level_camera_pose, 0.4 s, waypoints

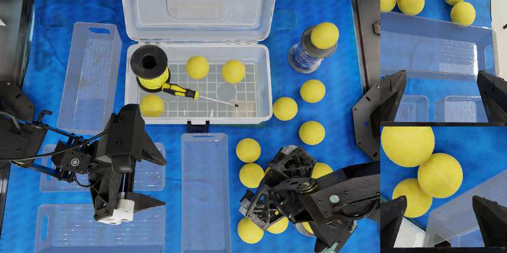R 146 590 15, -10 98 15, -64 5 -77, 61. L -48 493 8, 73 65 -22, 0 -32 -95, 62. Camera 678, 0 98 20, 100 0 0
R536647254490598515436505423061 L488623252573565478500468405062

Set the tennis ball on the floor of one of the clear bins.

R535662256490598515436505423062
